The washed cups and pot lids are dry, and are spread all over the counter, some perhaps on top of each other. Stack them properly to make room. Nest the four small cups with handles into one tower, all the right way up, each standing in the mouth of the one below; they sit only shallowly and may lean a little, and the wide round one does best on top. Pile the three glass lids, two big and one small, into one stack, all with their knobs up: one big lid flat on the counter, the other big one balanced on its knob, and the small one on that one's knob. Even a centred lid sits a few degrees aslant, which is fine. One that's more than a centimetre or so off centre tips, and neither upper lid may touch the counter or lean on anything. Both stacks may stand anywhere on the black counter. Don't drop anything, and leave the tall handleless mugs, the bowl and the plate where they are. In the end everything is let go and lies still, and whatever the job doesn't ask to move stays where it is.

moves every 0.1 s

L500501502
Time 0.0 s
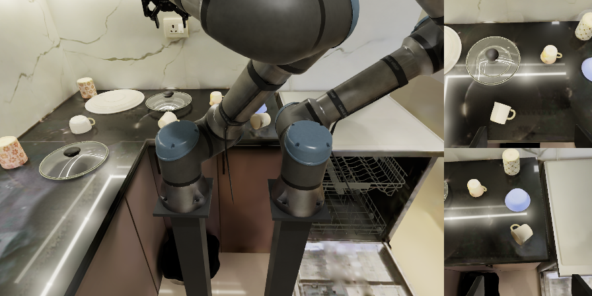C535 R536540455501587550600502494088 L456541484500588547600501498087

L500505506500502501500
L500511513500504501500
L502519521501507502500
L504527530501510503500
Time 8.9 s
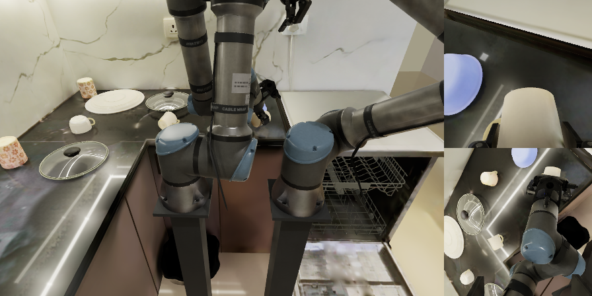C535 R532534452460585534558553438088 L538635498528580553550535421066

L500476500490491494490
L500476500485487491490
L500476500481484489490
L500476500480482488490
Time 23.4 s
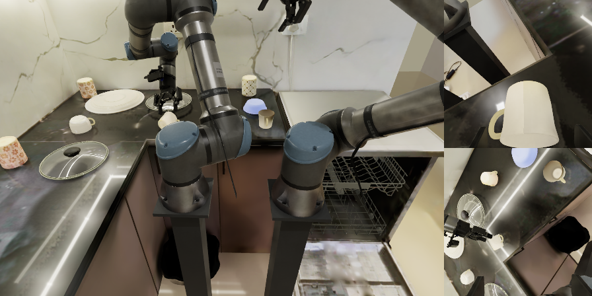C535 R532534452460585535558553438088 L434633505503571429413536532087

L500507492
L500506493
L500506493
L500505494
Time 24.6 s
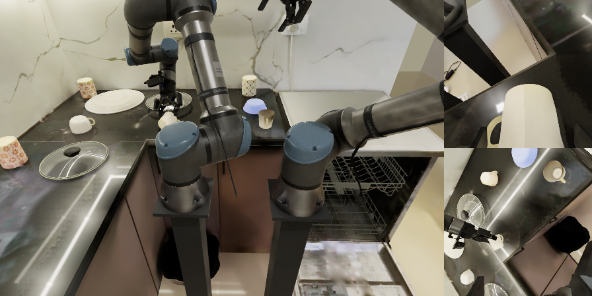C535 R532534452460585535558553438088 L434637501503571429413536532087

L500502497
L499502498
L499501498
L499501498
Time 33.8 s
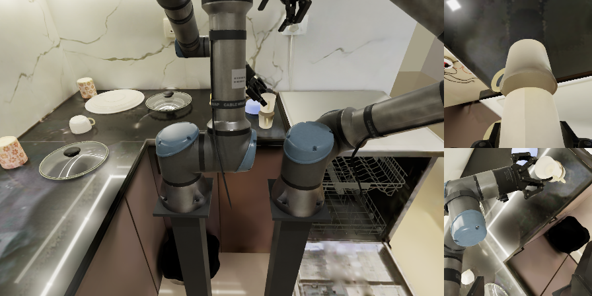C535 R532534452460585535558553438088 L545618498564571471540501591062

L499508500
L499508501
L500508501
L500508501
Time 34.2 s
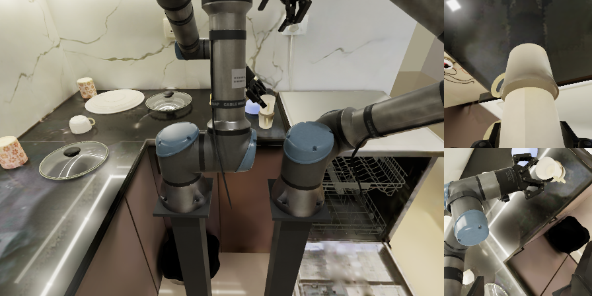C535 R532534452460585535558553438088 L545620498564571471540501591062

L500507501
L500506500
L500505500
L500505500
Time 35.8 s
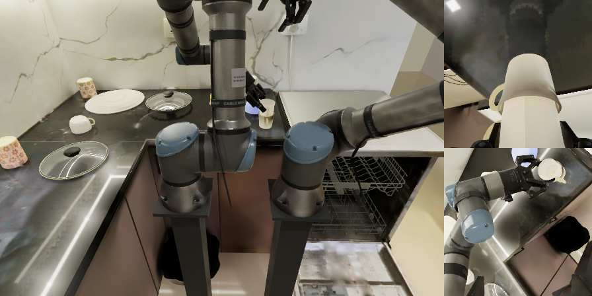C535 R532534452460585535558553438088 L545624498564571471540501591062

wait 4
L500500500
L500501500
L500502500
L500502500
L500502500
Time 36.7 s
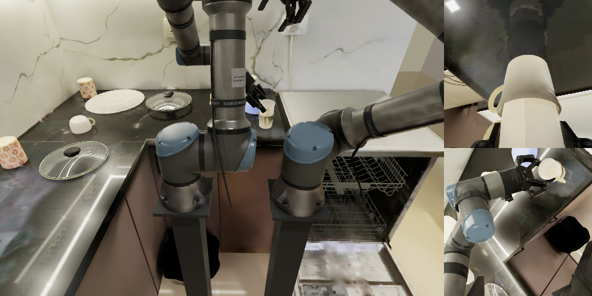C535 R532534452460585535558553438088 L545625499564571471540501591062

hold
hold
hold
L500501499500500500525
L500501499500500500525
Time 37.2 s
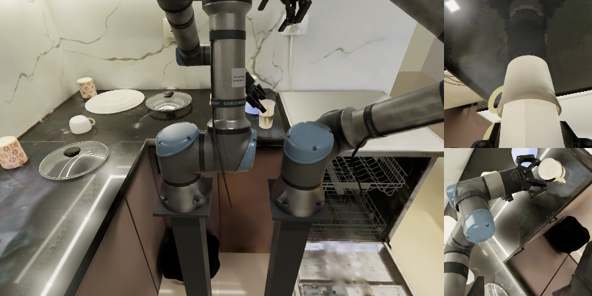C535 R532534452460585535558553438088 L545625499564571471540500591062

L500500499500500500525
L500500499500500500525
L499500499500500500525
L500499500500500500510
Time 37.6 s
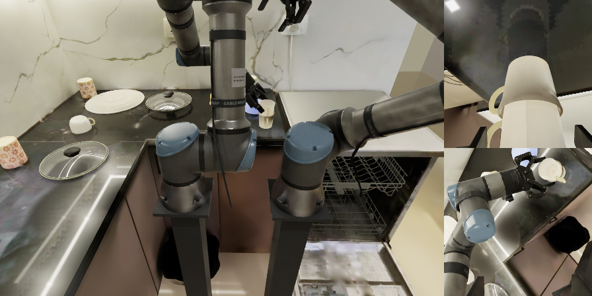C535 R532534452460585535558553438088 L545625498564571471540501591087

L500493500
L500487501
L500481501
L500477502
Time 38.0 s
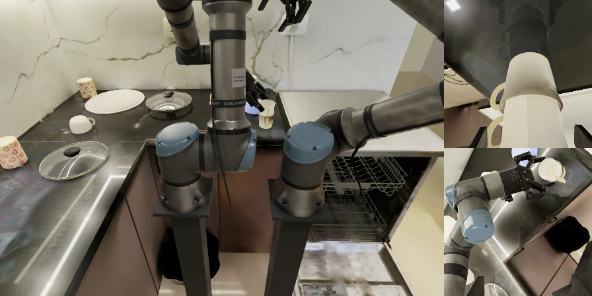C535 R532534452460585535558553438088 L545623498564571471540501591087

L500475501
L500474501
L500474501
L500476501
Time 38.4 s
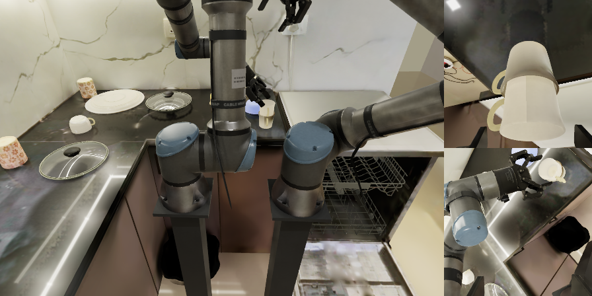C535 R532534452460585535558553438088 L545617498564571471540501591087

L500482501
L500488501
L500492501
L500495501
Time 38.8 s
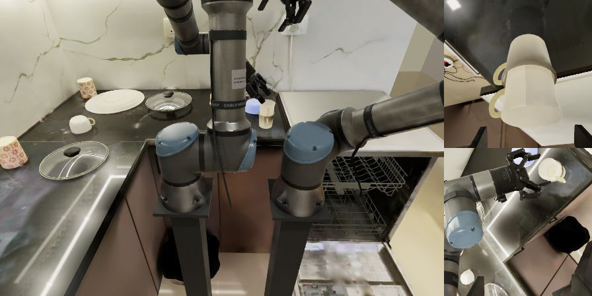C535 R532534452460585535558553438088 L545614498564571471540501591087

L500497501
hold
hold
hold
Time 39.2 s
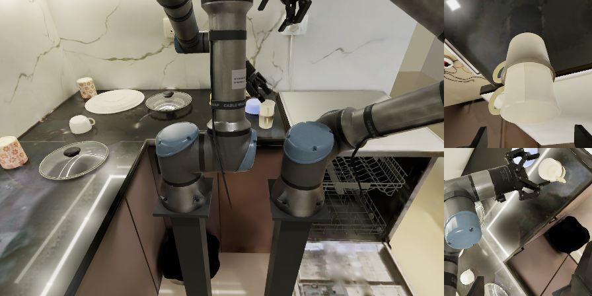C535 R532534452460585535558553438088 L545613499564571471540500591087

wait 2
L494504506502502502500
L480512524507506506500
L458522551515511513500
L431531582522517521500
L405537610528523529500
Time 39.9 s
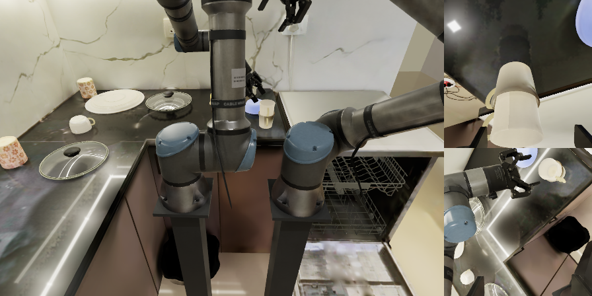C535 R532534452460585535558553438088 L536618509555580475548495588087

L419530593523519525500
L404528606525521530500
L428519578518515522500
L414517590519516526500
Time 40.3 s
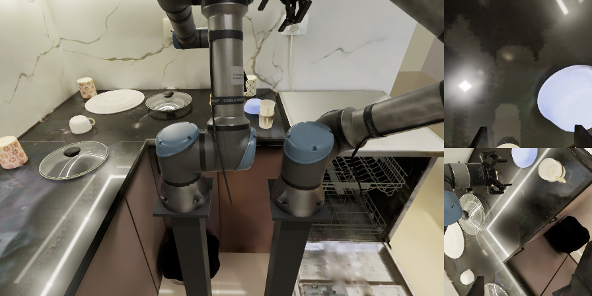C535 R532534452460585535558553438088 L515625532531594485563491577087

L406513595519516529500
L424509577514513523500
L425505574513512523500
L440503557510509519500
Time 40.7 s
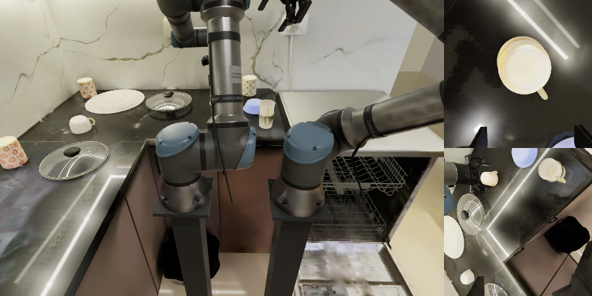C535 R532534452460585535558553438088 L496627552510599495573496568087

L457501540507506513500
L472501525504504509500
L485501513502502505500
L492501506
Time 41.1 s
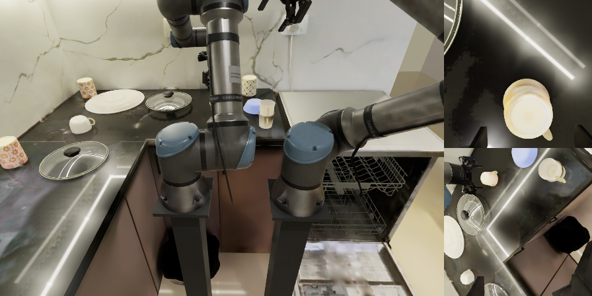C535 R532534452460585535558553438088 L488627559501600500576500565087

L496501503
L498501501
hold
hold
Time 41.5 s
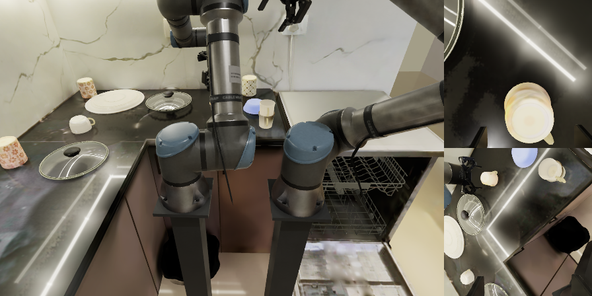C535 R532534452460585535558553438088 L487627560500600500576500565087

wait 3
L501503500500499499500
L501506501500497499500
L501509501500496498500
L500511501501494498500
L500513500500495499500
L500513500500497499500
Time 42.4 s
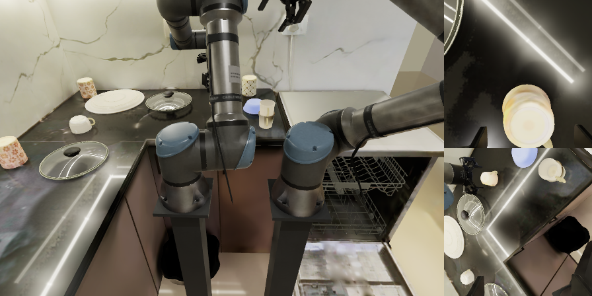C535 R532534452460585535558553438088 L487630560501600500574499567087

L500513500
L501512500
L501511500
L501510499
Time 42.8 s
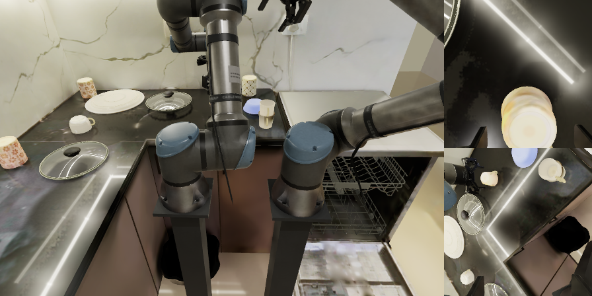C535 R532534452460585535558553438088 L487632560501600500573499568087

L501510499
L500509499
L500508499
L500508499
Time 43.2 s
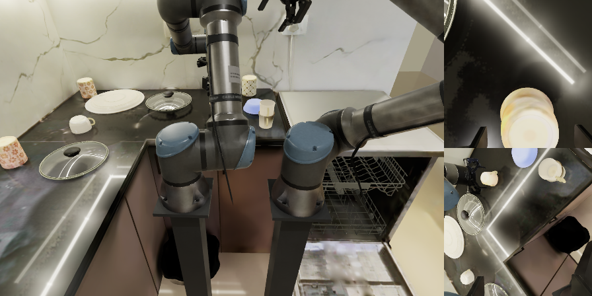C535 R532534452460585535558553438088 L487634560502600500573499568087

L500506499
L501506499
L501505499
L501505499
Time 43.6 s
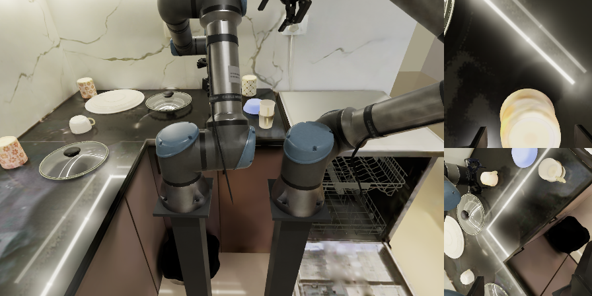C535 R532534452460585535558553438088 L487636560502600500573499568087

L501505499
L501505499
L501505499
L501505499
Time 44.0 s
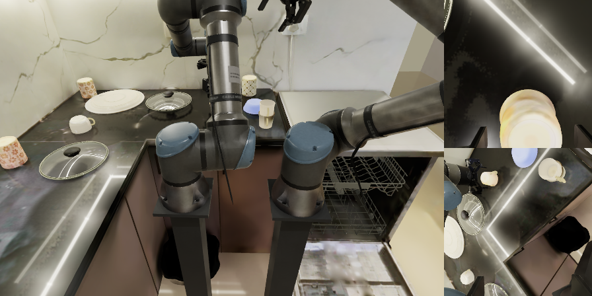C535 R532534452460585535558553438088 L487637560502600500573499568087

L501505499
L501505499
L501505499
L501505499
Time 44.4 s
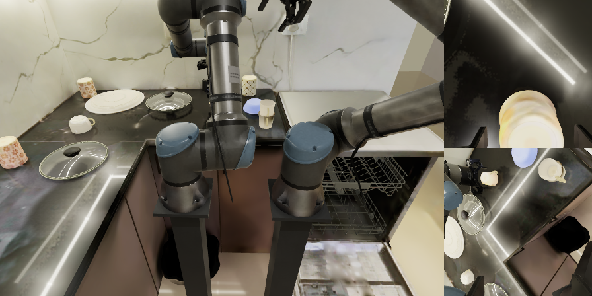C535 R532534452460585535558553438088 L487638560502600500573499568087

L501504499
L501503499
L501502499
L501502499
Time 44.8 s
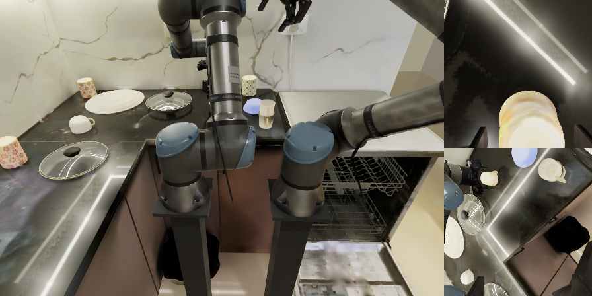C535 R532534452460585535558553438088 L487638560502600500573499568087

hold
hold
hold
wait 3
L499499500500500500460
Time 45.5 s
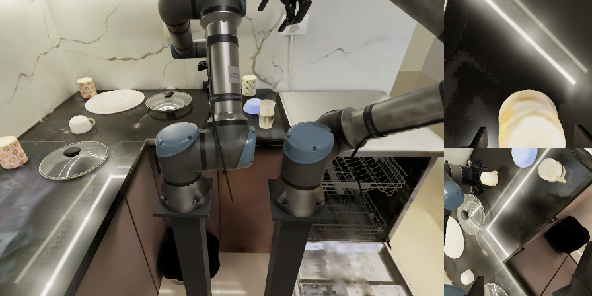C535 R532534452460585535558553438088 L487639560502600500573499568087

L499499500500500500460
L499499500500500500460
hold
L500499500500500500460
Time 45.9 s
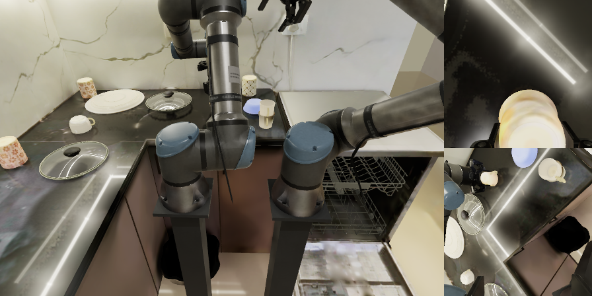C535 R532534452460585535558553438088 L487639560502600500573499568062

L500499500500500500460
L500499500500500500460
L500499500500500500460
L500493501
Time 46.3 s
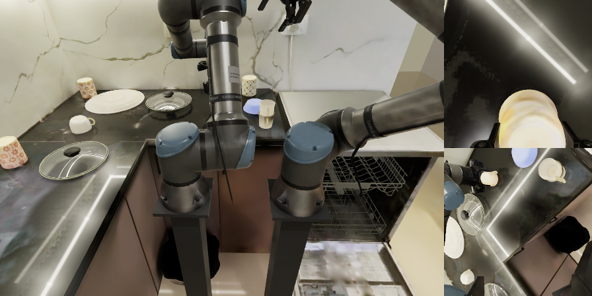C535 R532534452460585535558553438088 L487639560502600500573499568062

L500487501
L500481501
L500477501
L500482501
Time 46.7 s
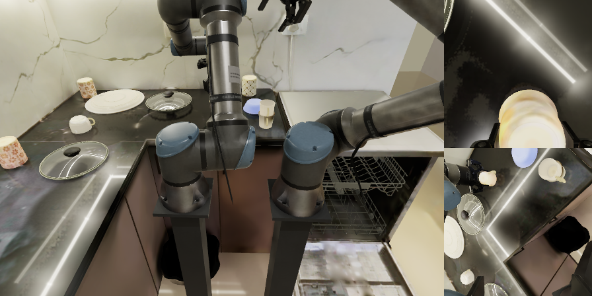C535 R532534452460585535558553438088 L487635560502600500573499568062

L500482501494499498490
L500482500487498495490
L501480500481498493490
L501480498476498491490
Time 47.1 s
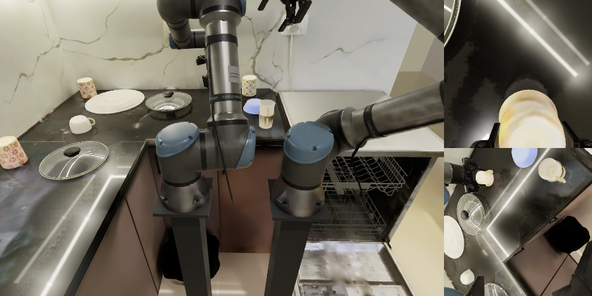C535 R532534452460585535558553438088 L487631560505599491573502569062

L501479498474498490490
L501479498473498490490
L501484498479498492490
L501489499486498494490
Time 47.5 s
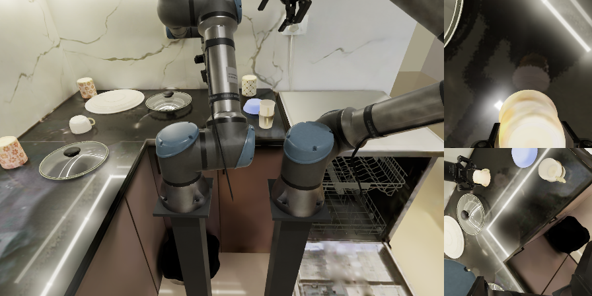C535 R532534452460585535558553438088 L487626560513595471572511569062

L501494499492499497490
L501498500496499498490
hold
hold
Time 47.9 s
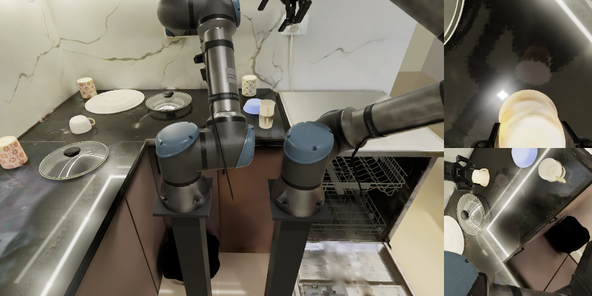C535 R532534452460585535558553438088 L488624559515593467572513569062

hold
hold
hold
hold
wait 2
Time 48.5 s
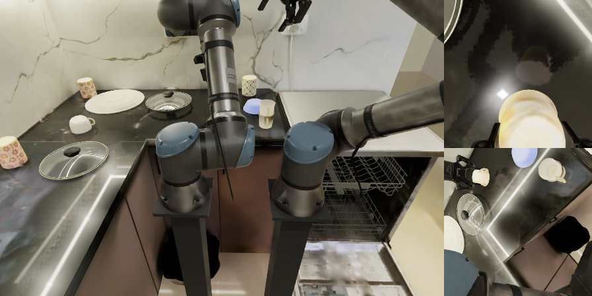C535 R532534452460585535558553438088 L488625560516593466572513569062

hold
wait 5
L499499497499500500490
L498501489496500499490
L496503476491499497490
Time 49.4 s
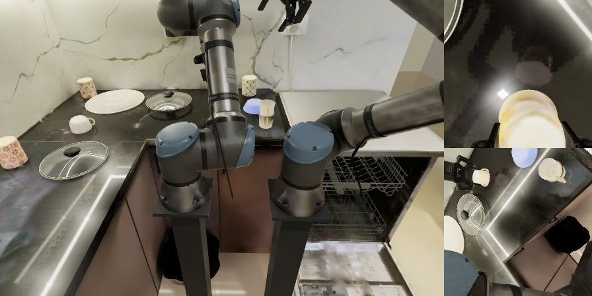C535 R532534452460585535558553438088 L487625559516592465572513569062

L495504461486498494490
L493503446480496491490
L493500431474495487490
L494495419469493484490
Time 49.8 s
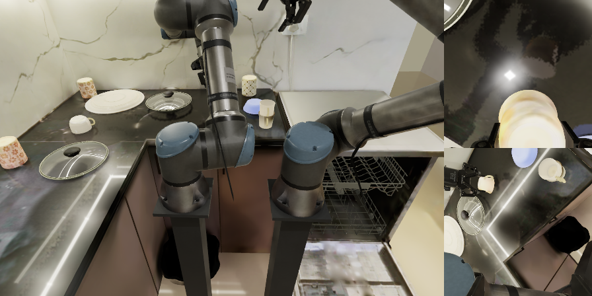C535 R532534452460585535558553438088 L486626547523585452571519568062

L496487410464491481490
L498476404460489479490
L501464403458487477490
L504451406456485475490
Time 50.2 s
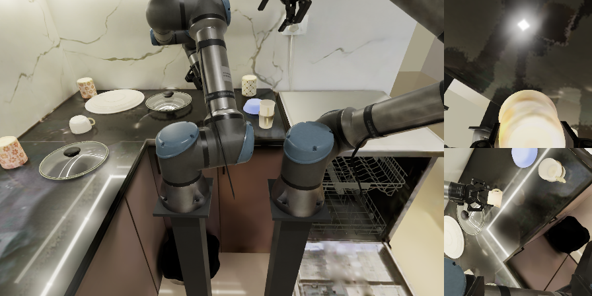C535 R532534452460585535558553438088 L485621524540561432569529566062

L506438412455483473490
L507426422454481472490
L506417435454479472490
L504411449454477472490
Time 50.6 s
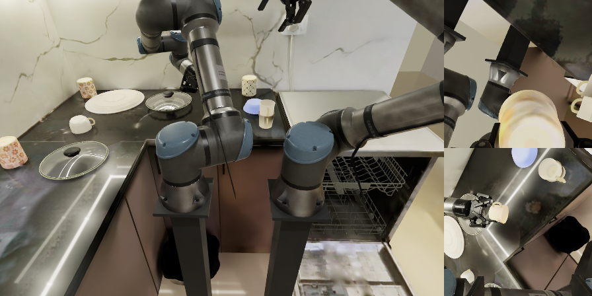C535 R532534452460585535558553438088 L487605504561521423567538564062

L501407464455476473490
L498407478457476474490
L494410491460477475490
L490416502463478477490
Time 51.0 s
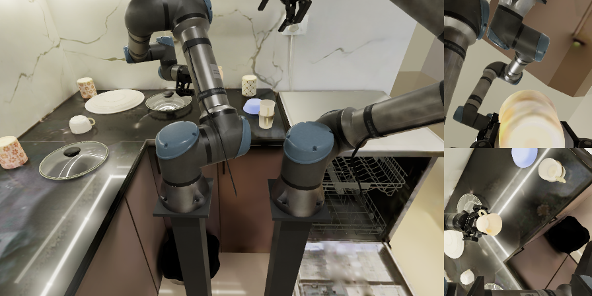C535 R532534452460585535558553438088 L487583497575480437564546561062

L487424509466479480490
L485434514470481482490
L485445516474484485490
L486457516479487488490
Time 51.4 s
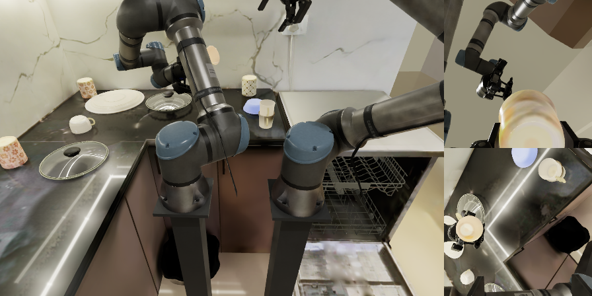C535 R532534452460585535558553438088 L484567499578454457563551559062

L489470513485491492490
L493481509490494495490
L496489506494497497490
L498495503497498498490
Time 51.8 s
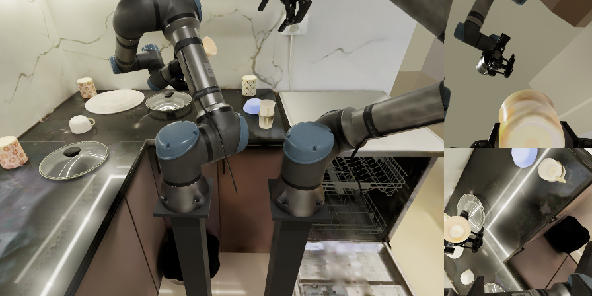C535 R532534452460585535558553438088 L482561501577446466562554557062

L499497502
hold
hold
hold
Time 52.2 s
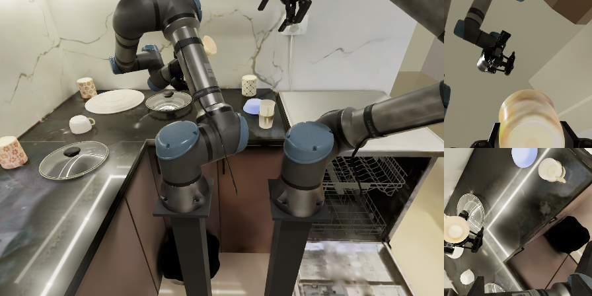C535 R532534452460585535558553438088 L482560502577445468562554557062

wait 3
R498500502
R491500507499500501500
R480501515499500504500
R467502525499500507500
R455505535499500509500
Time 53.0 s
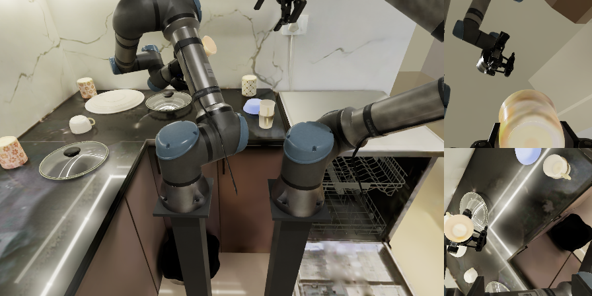C535 R527533455458584534557554438088 L482560502577445468562554557062

R446508544499500512500
R439512553499500514500
R436516559499500516500
R435520563500499517500
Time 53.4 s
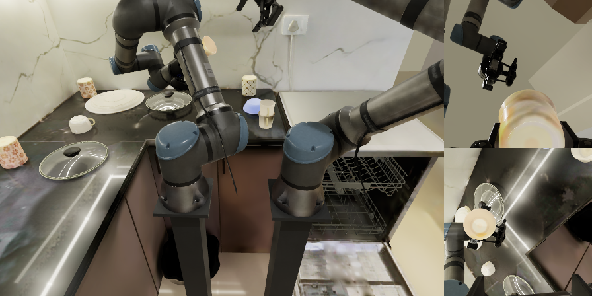C535 R513536466449579533550559437088 L482560502577445468562554557062

R438524565500499518500
R443528565501498518500
R450532563501498518500
R457534559502498518500
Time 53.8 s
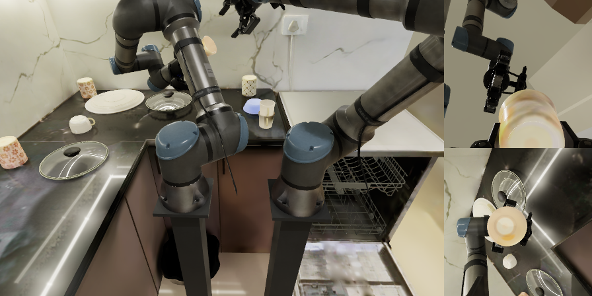C535 R499542482437570533542567438088 L482560502577445468562554557062

R465535553502498517500
R473534546502497516500
R480532538502497514500
R486529531502498512500
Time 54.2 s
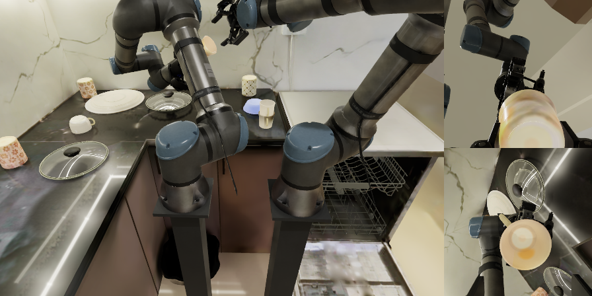C535 R491550494427560533533573440088 L482560502577445468562554557062

R490525524502498509500
R494519516502499507500
R497513510501499504500
R498508505
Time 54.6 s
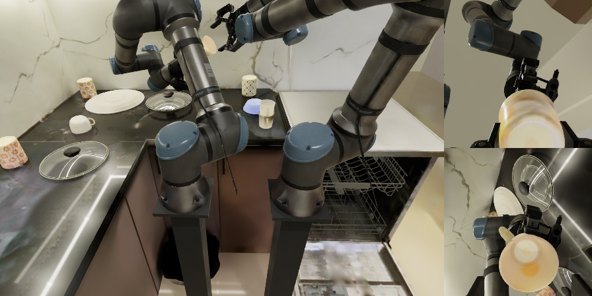C535 R489554498423555533529576442088 L482560502577445468562554557062

R499504503
R500502501
hold
hold
